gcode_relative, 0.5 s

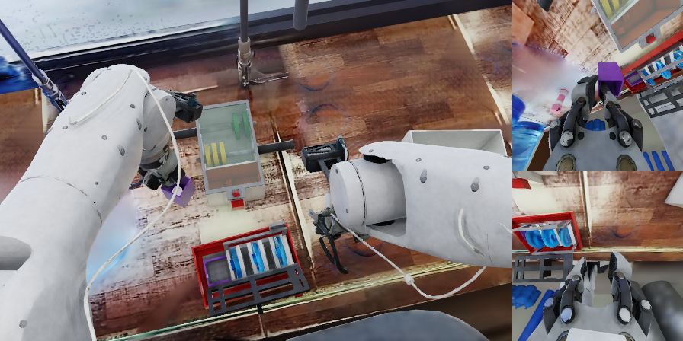R 351 -140 167, 8 0 -100, 0 -100 0, 40. L 501 131 165, 0 -1 -100, -64 -77 1, 2. Camera 188 38 898, 37 -8 -92, -21 -98 0

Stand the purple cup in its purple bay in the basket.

T1 G91 G1 X0.0 Y0.0 Z0.0 A0.0 B0.0 C0.0 S40.3
T2 G91 G1 X-70.4 Y-12.8 Z20.1 A-2.1 B-0.5 C19.5 S0.0
